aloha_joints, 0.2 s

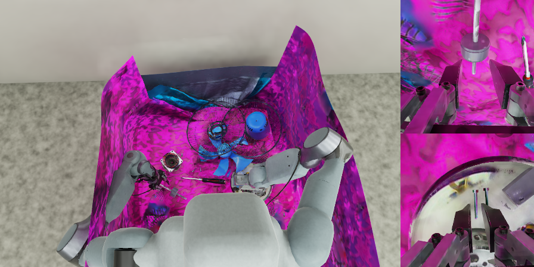R joints 6 63 -117 88 57 -19 3, 264 -163 19, 0 14 -99, 100 0 0, 13. L joints 59 -49 2 -90 -147 11 -75, 266 196 96, -19 -32 -93, 87 -50 0, 29. Camera 36 47 1583, 31 -1 -95, -3 -100 0
[1.033, -0.850, 0.028, -1.578, -2.574, 0.190, -1.309, 0.29, 0.098, 1.092, -2.036, 1.542, 0.991, -0.339, 0.061, 0.13]

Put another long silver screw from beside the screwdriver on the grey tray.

[1.033, -0.850, 0.028, -1.578, -2.574, 0.190, -1.309, 0.30, 0.128, 1.075, -2.035, 1.588, 0.994, -0.358, 0.065, 0.14]
